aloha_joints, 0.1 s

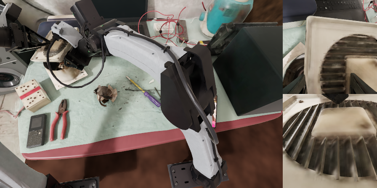R joints 36 132 117 -28 -27 -24, 453 191 153, 26 75 -60, 95 -32 1, 75. L joints 21 128 122 -69 49 27, 494 286 183, 44 -64 -63, -36 -77 52, 50. Camera 73 5 533, 45 -12 -89, -14 -99 6
[0.371, 2.227, 2.135, -1.201, 0.851, 0.469, 0.51, 0.622, 2.303, 2.039, -0.484, -0.477, -0.416, 0.76]

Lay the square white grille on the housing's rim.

[0.396, 2.275, 2.001, -1.082, 0.823, 0.490, 0.50, 0.638, 2.315, 1.960, -0.367, -0.459, -0.398, 0.76]
